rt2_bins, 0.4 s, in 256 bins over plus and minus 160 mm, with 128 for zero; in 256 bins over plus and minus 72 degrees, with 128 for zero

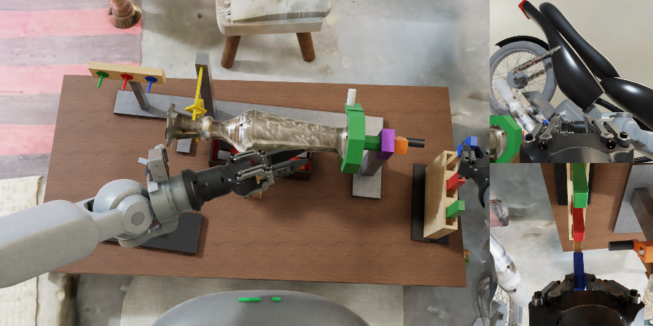R 489 -383 353, 71 -6 -70, 10 100 1, 15. L 403 -44 499, 32 -95 6, -68 -18 72, 34. Camera 135 35 1289, 31 1 -95, 4 -100 0

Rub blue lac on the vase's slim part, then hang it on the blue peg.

0 127 128 190 139 126 127 255 154 109 117 127 137 126 163
